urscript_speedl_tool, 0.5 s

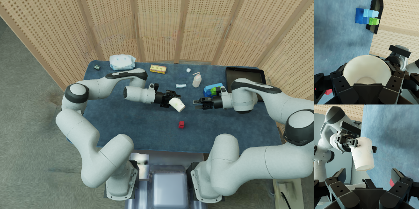R 232 983 527, -95 33 3, 33 94 11, 85. L 125 1004 568, 95 30 0, 30 -93 21, 67. Camera 1158, 0 88 47, 100 0 0

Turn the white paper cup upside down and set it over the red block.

speedl(in_tool([-0.010, -0.008, 0.004, 0.05, -0.05, -0.05]), a=5) # right
rq_move(0) # right
speedl(in_tool([0.001, 0.000, 0.000, 0.00, 0.00, 0.00]), a=5) # left
rq_move(54) # left
